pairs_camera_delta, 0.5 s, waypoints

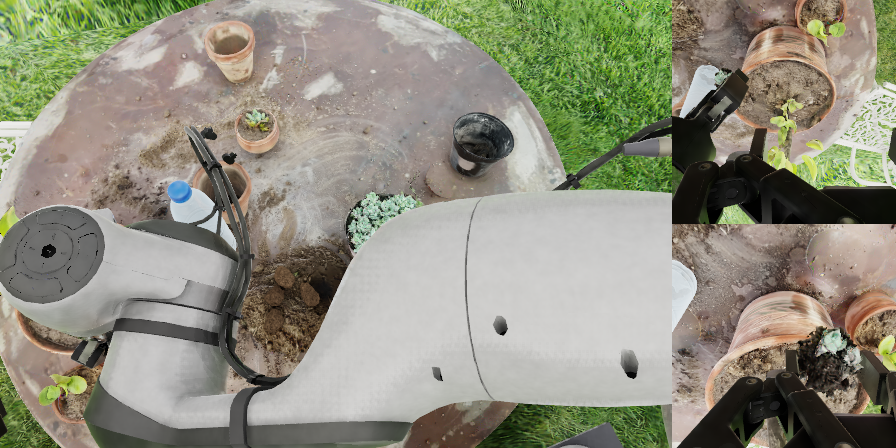R -283 128 617, -27 32 91, -39 83 -40, 51. L -354 183 413, -16 -5 99, -93 33 -13, 89. Camera 841, 0 -42 -91

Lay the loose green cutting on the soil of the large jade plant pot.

R: position x=-29 y=-27 z=+20 rotation rx=+2.0 ry=-2.7 rz=-1.1 grip=-1
